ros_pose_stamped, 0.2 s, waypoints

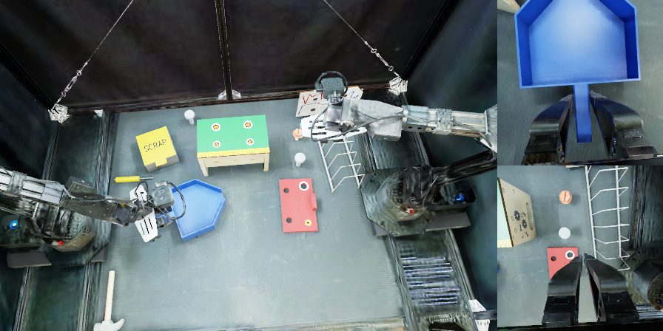R 135 -244 211, 31 -2 -95, -2 -100 1, 0. L 11 205 43, 14 -45 -88, -95 -31 1, 20. Camera -287 -20 983, 42 -2 -91, -9 -100 -2
right_pose: {position: {x: 0.1353, y: -0.2444, z: 0.2113}, orientation: {x: 0.987, y: -0.011, z: 0.157, w: 0.006}}
right_gripper: {position: 0.0000}
left_pose: {position: {x: 0.0108, y: 0.2052, z: 0.0427}, orientation: {x: 0.786, y: -0.568, z: 0.193, w: 0.147}}
left_gripper: {position: 0.0201}

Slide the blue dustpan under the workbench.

right_pose: {position: {x: 0.1355, y: -0.2444, z: 0.2111}, orientation: {x: 0.987, y: -0.010, z: 0.159, w: 0.007}}
left_pose: {position: {x: -0.0152, y: 0.1518, z: 0.0508}, orientation: {x: 0.840, y: -0.477, z: 0.225, w: 0.124}}
left_gripper: {position: 0.0000}
